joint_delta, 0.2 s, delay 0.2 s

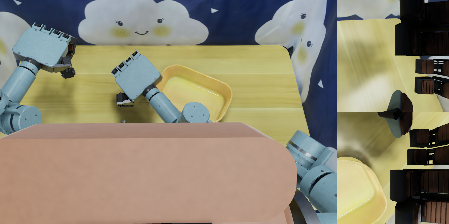R joints 143 -109 -147 -49 -44 17 56, 476 90 92, 21 -12 -97, -95 -26 -18, 8, tips -69 -81 99, -69 -100 105, -45 -105 99, -14 -82 62, 5 -92 52. L joints -31 106 -117 120 -13 -88 31, 508 274 167, 2 15 -99, 100 9 4, 21, tips -72 82 101, -70 109 105, -48 122 106, -12 82 60, 8 91 52. Camera 8 -14 846, 44 -2 -90, -1 -100 1

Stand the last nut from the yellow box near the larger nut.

R506541466470593432436499t500500500i500500500m500500500r500500500l500500500 L500500500500500500500501t500500500i500499500m500500500r500500501l500500500
